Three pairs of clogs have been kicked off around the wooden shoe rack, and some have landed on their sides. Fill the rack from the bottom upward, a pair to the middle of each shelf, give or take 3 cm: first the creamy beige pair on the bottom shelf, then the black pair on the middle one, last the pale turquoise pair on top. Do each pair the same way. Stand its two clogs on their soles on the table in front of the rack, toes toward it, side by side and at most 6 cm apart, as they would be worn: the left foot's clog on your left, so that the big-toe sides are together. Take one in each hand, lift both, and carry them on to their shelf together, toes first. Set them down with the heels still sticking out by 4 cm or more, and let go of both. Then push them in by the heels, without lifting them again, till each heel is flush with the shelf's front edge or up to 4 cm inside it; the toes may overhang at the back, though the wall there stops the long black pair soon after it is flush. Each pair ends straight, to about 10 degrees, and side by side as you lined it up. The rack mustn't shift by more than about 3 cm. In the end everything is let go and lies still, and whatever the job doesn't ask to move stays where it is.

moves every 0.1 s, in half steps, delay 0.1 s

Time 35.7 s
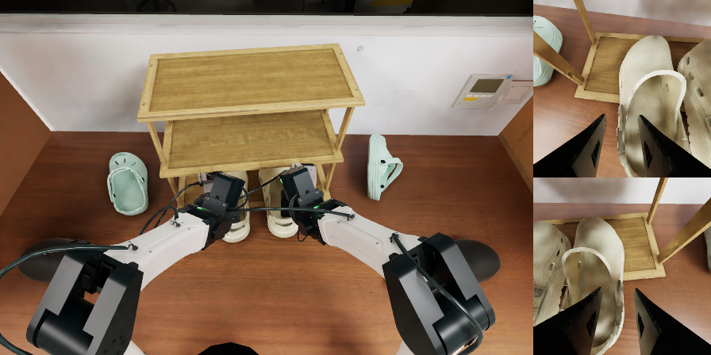C553 R518669362500572569600501499042 L463672356485574566598501521042

R515522368500490491500 L502516372504512509500
R499554376509482491500 L517552381511520510500
R486564390516476493500 L528562397520524511500
R482578412517474490500 L528576421520524511500
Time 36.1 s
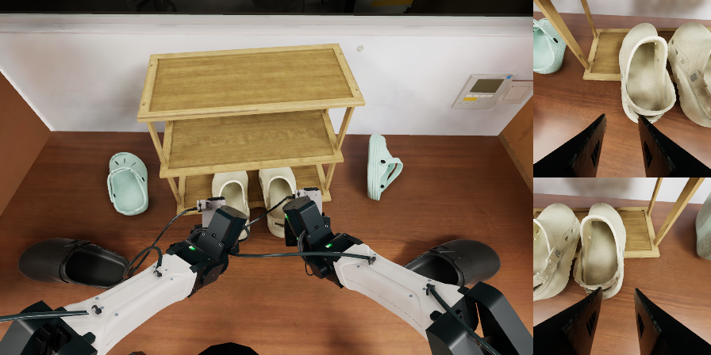C553 R518668346497570572600500505042 L465671340489571570599502513042

R486588430516476486500 L521584440518520511500
R488580459516482491500 L516574467518514510500
R492582473511486491500 L510572478513510509500
R497560484510492493500 L504550489510506507500
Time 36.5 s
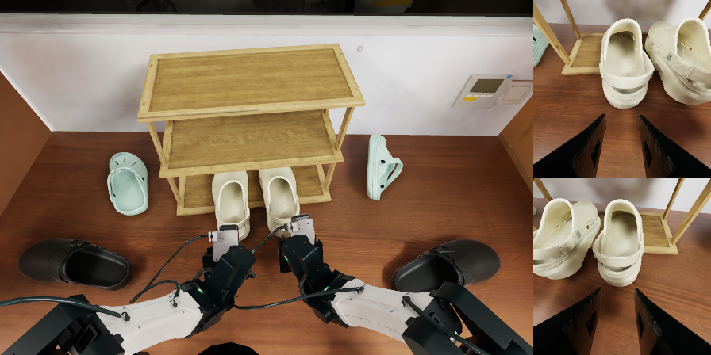C553 R512677337484555582598502518042 L474681333501556583600497501042

R497538488509494496500 L503530492508504503500
R503526488505496496500 L497520488503504503500
R509526481497498493500 L494520483499504507500
R512528477494498492500 L491524480493502510500
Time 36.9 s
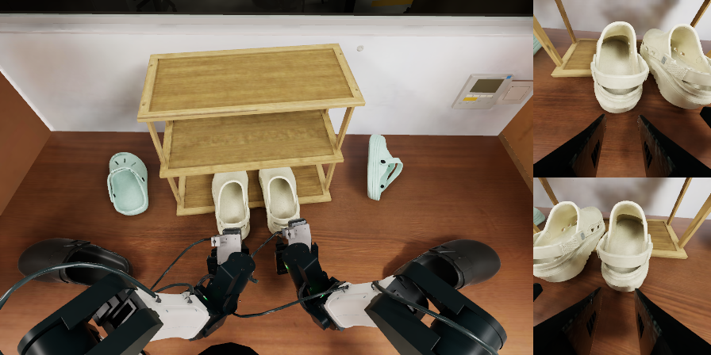C553 R510680339481548586598503520042 L476683334504549587600493499042

R512526477494498492500 L491522480495502509500
R512526477494498492500 L492520482495502509500
R512526477494498492500 L492520482495502509500
R508518483497498493500 L493516485496502506500
